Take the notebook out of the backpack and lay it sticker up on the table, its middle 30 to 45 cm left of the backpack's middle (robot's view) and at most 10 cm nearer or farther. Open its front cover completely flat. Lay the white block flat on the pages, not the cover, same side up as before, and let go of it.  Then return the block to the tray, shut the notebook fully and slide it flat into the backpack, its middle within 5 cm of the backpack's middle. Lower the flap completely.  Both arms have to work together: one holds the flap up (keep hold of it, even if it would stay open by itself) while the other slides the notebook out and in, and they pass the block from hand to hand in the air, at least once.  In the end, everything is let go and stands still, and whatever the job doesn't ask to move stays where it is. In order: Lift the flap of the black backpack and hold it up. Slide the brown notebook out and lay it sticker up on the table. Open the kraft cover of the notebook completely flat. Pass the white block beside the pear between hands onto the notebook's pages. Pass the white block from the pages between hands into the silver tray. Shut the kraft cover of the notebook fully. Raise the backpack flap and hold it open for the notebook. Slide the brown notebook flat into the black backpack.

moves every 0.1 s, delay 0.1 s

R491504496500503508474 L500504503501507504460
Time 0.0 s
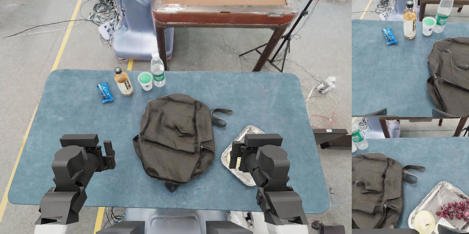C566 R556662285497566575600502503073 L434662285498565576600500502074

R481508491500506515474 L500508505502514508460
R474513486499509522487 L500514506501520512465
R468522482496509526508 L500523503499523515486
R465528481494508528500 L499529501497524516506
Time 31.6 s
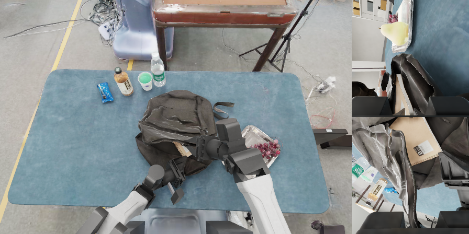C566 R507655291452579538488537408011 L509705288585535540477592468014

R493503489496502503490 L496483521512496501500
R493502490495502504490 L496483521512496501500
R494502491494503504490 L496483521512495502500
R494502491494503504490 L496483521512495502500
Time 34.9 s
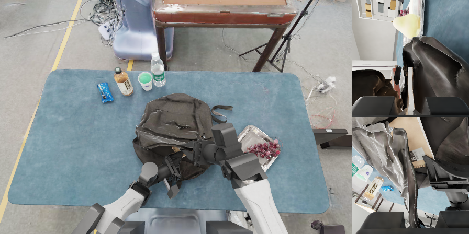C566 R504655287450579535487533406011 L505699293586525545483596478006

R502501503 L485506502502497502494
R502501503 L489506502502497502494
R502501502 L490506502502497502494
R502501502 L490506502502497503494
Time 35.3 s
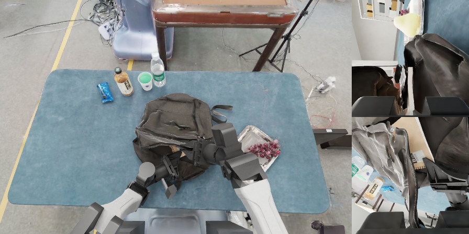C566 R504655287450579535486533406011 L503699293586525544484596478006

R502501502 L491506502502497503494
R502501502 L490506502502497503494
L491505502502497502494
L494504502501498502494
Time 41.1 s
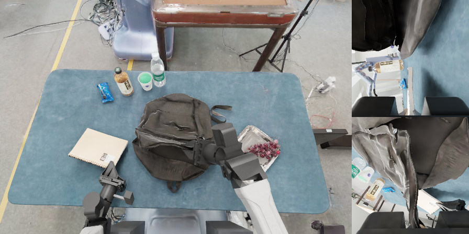C566 R504655288451580536486533407010 L429701282524529593491596472006

L504514497498503498494
L504513498498503498494
L503511498498502499494
L503508498498502499494
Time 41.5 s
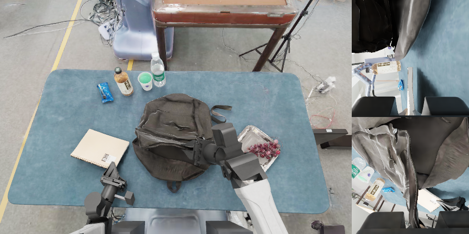C566 R504655288451580536486533407010 L429705282524530592491596472006

L503505498
L503502498
L503502498
L503502498
L503502499
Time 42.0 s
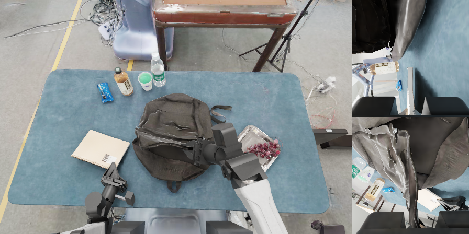C566 R504655288451580536486533407010 L430706282525531592491595471006

L502501499
hold
hold
hold
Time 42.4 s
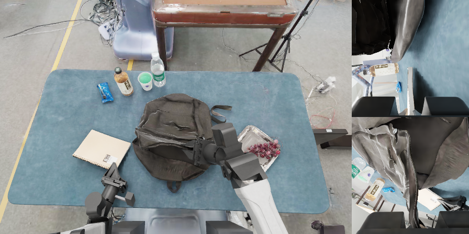C566 R504655288451580536486533407010 L430706282526531591491595471006

hold
hold
R498511491507500499490 L499505501493499500529
R496523483515501497490 L499510501486498500529
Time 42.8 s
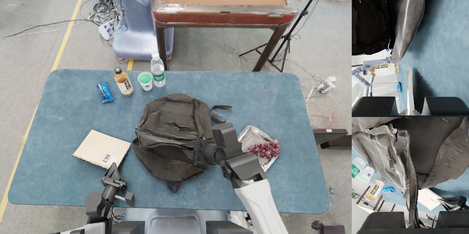C566 R504655289451579537485535407010 L430707281526533591491594468009

R499526478511502496490 L499500505491498500523
R501533471510503493490 L496486511498497502500
R503535475516505492490 L496495505494496502500
R504532478512505493490 L497494504496496502500
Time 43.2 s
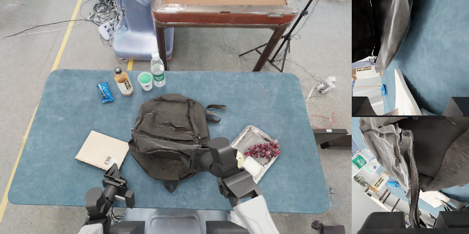C566 R501661284449570550486551415010 L430712279526547584492588453035

R506538479512506492490 L497492504497496503500
R507542482516507491490 L496494501495495503500
R508537484511507491490 L497493502497496502500
R510542485511507490490 L495493497496493501500
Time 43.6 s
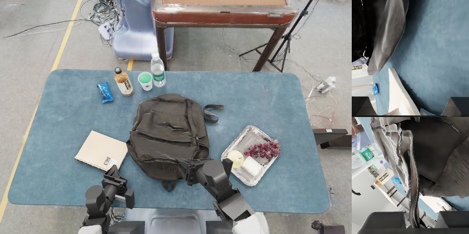C566 R499670277451560563488567427010 L429713277523555581491584446035

R510542487517508491490 L494494493494491500500
R510548486519508490490 L492493489491488499500
R512551486516509488490 L490492487490485498500
R513548490515509488490 L490486492491481496500
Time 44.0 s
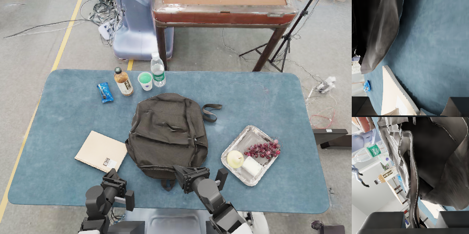C566 R497678274453547574487580441010 L428713272518562576494578437034

R514546493515509488490 L491479497492477494500
R514549493513509488490 L492472503493474493500
R515548493511509488490 L492469506495474493500
R517538496507509488490 L493474506498478495500
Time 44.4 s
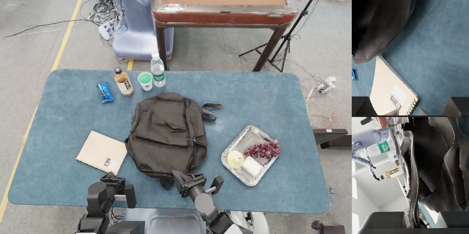C566 R495687271455532583488590458010 L427710269508572569509568427034

R518527498503509489490 L494478504498479495500
R519519500501509491490 L496482502496480495500
R520518500500509492490 L497482503496481494500
R520518500500508492490 L498485504498485496500
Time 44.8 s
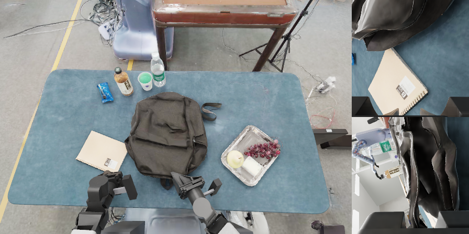C566 R495691270456529585490592463010 L425703270499576565527563427034

R519518500500508492490 L498487503499487496500
R519517500500508492490 L499489501497488497500
R516515501499507493490 L500487501497487496500
R512511501500505495490 L501485503497487496500
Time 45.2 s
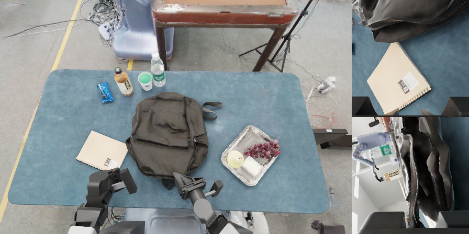C566 R498693270460530587491593463010 L425701270495578562536559428034

R508506501500504497490 L501486503498487497500
R505504501500503498490 L501489503499490498500
R502501501 L501493502500493499500
L501495502500496499500
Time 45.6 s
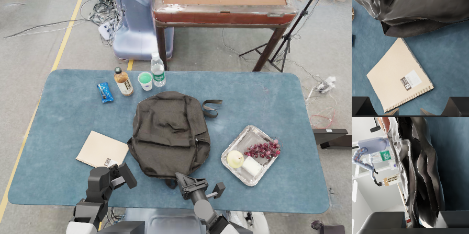C566 R500695270464531588493593464010 L425699270492580560543557430034

L501495502500497500500
L502495502
L502495502
L501496502
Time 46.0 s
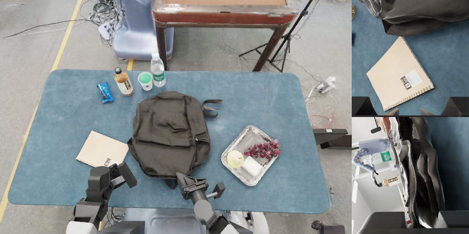C566 R500695270465531588493593464010 L425698270491580559544557431034

L500498501
hold
hold
hold
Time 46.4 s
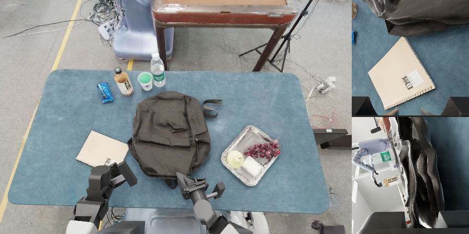C566 R500695270465531588493593464010 L425697271490580559545557431034

hold
hold
R501500495499502500491 L501502512497494496516
R503500491500505500491 L502504524495488493516
R505498488500508501491 L502506534493482491506
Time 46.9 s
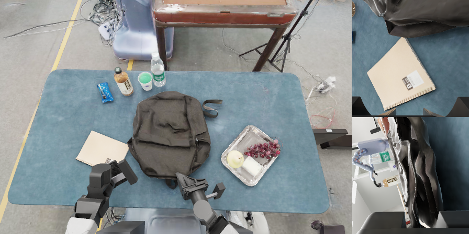C566 R500696269466532588494593464010 L425698274489582556549553431053

R507496487501509501491 L501507533493479489500
R507495493501508502491 L499508533493478489500
R507495498501506502491 L499507533494477488500
R505496501501504502490 L497508533493476488500
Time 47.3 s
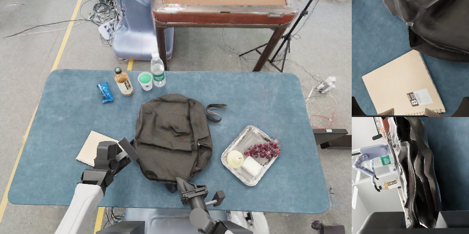C566 R501696266472532590492593464010 L427700287488588545566541437050

R504496500 L498509534493476488500
R503496500 L499509534494477487500
R503496500 L500510534494477487500
R501495500 L501510534493477486500
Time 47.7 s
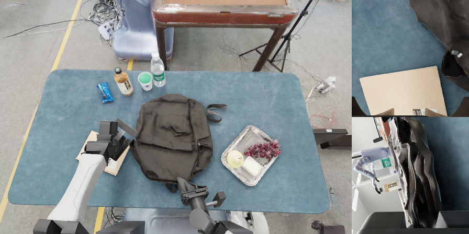C566 R501696266474532591491593465010 L426702298486593534582530451050

R501496500 L501511535493477486500
R500497500 L502512536493477486500
R500497501 L502513535493477486500
R499497501 L501511525496483489500
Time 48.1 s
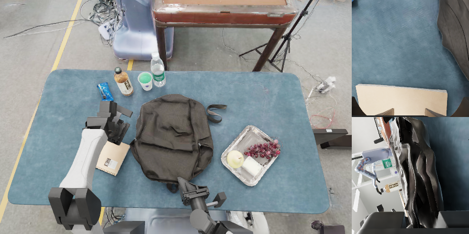C566 R502696265474532591491593465010 L427703309489597523592518466050

R499497501 L501516518495489489500
R499497501 L501518511493495488500
R499498501 L500522513493497488500
R499498501 L499520507494498490500
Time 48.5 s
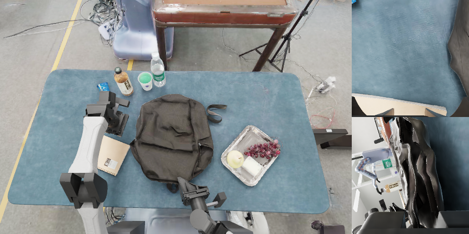C566 R502696265474532591491593465010 L428706316496599516596508475050

R499498501 L498518503496500492500
R499498501 L498514499498501494500
R499498500 L497513498498502495500
R498498500 L496515497498502495500
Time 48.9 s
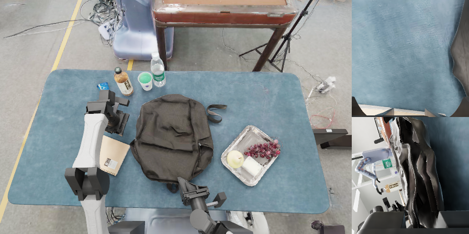C566 R502696265474532591491593465010 L428710317501599514597502475050

R499498500 L494518494497501496500
R499498501 L493519491496501497500
R499498501 L493518490496501497500
R499498500 L494512492498501497500
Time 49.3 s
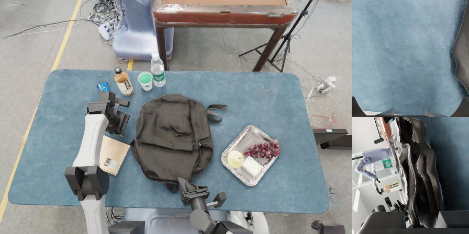C566 R502696265474532591491593465010 L428713317502599512597501474050

R499498500 L494507494498500497500
R499498500 L495502495
R499498501 L495499497
L495499497
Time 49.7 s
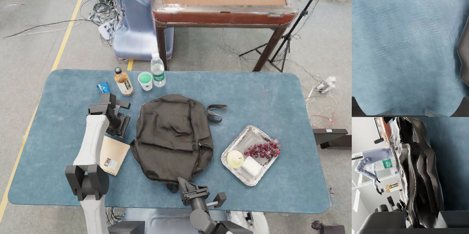C566 R502696266474532591491593465010 L428716316502599511597500474050

L495499497
R498498500 L495499497
R498499500 L497499498
R499498500 L500499498
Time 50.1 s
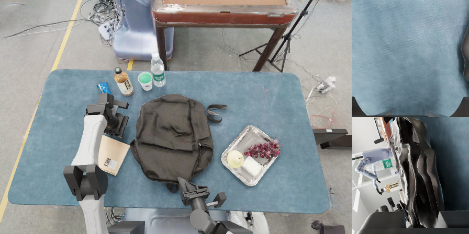C566 R502695266474532591491593465010 L426716316504599511597498475050

L501499498
L501499498
L501498499
L501497500
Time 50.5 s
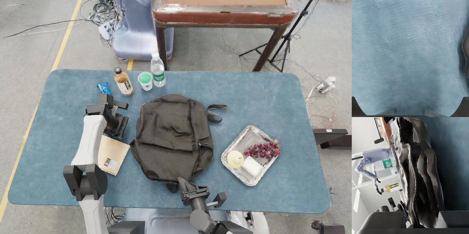C566 R502695265474532591491593465010 L426716315505599510597498474050

L500497500
L500497500
L500496501
L500496501
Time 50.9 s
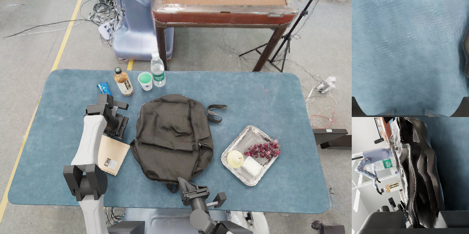C566 R502695265474532591491593465010 L426716315505599510597497474050

L500497501
hold
hold
hold
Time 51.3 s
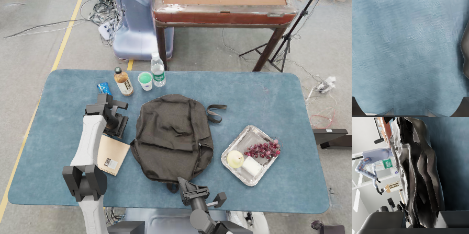C566 R502695265474532591490593465010 L426716315505599510597498474050

hold
L498501496
L496500492
L494499490
L492497490
L491496490502500502500
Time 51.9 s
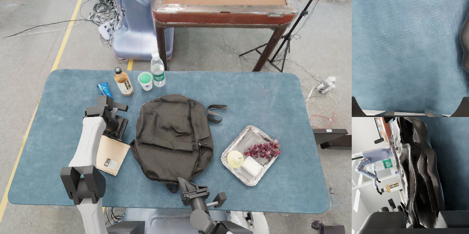C566 R502695265474532591490593465010 L426716312505599510597498474050

L490495489502500504500
L491493491503502508500
L492490493504503511500
L491488494504505515500
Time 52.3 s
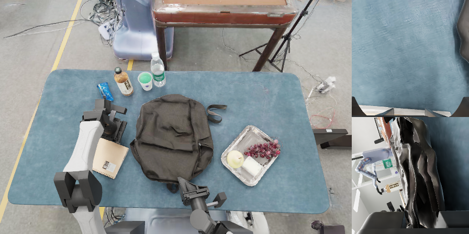C566 R502695265474532591490593465010 L425713309502599514596502473050

L492488494504506516500
L494488493503507517500
L494489493503506517500
L493490494503506517500
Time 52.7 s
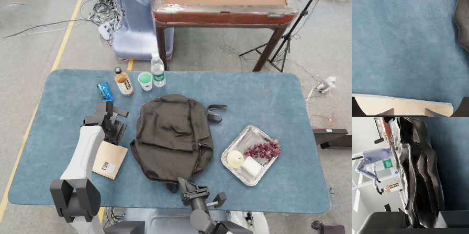C566 R502695265474532591490593465010 L423709306491598518594514468050

L493489494503506517500
L492486491503504519500
L491483490503503520500
L489478489504500522500
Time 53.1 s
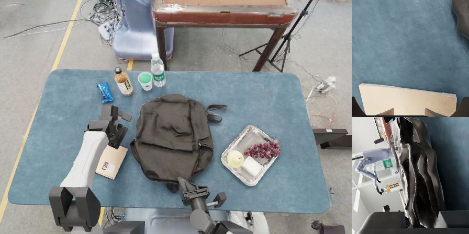C566 R502695265474532591490593465010 L422705303475594522588532464050

L487474489504498523500
L486472487505496523500
L486472486505494522500
L486475482506489517500
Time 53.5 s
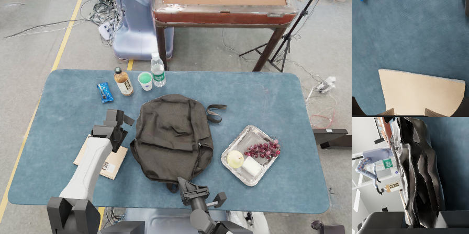C566 R502695266474531591490593465010 L419698299459588525581548465050

L486478479507486513500
L486480477508484509500
L488481477508483506500
L488484477511481503500
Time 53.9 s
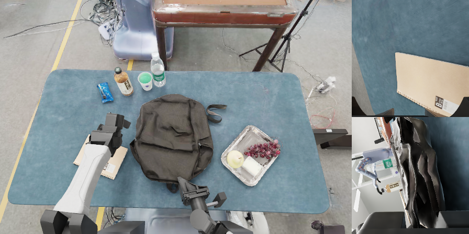C566 R502695266474531591490593465010 L416690292446581524578559477050

L488487477513479500500
L488491477514477498500
L487493478515476496500
L488496478515476495500
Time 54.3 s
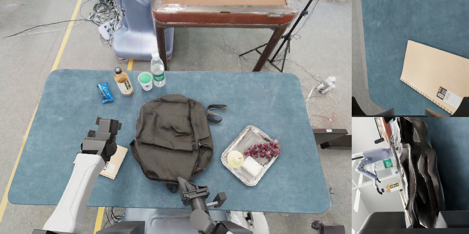C566 R502695266474531591490593465010 L413684285442578524580560499050

L489497478515476495500
L490499479515476494500
L490501480515476493500
L491503481514476492500
